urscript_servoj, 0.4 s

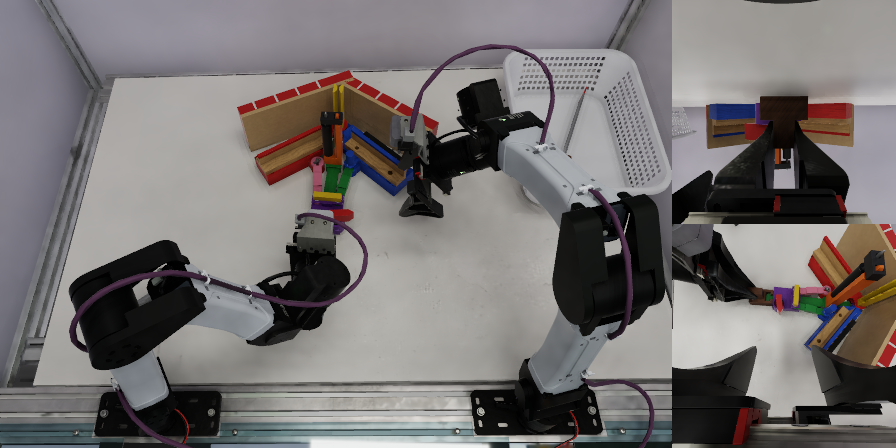R joints 13 100 76 -41 -52 -63, 347 -103 134, 8 83 -56, 100 -4 7, 88. L joints -62 101 34 33 -51 -27, 281 43 40, 94 -9 -34, 10 100 1, 18. Camera -177 -14 929, 50 3 -87, 0 -100 -3
servoj([0.2346, 1.7377, 1.3225, -0.7114, -0.9038, -1.1060]) # right
rq_move(2) # right
servoj([-1.0777, 1.7546, 0.5934, 0.5775, -0.8969, -0.4648]) # left
rq_move(203) # left

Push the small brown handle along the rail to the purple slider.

servoj([-1.0337, 1.7865, 0.6349, 0.5938, -0.8495, -0.4310]) # left
rq_move(255) # left
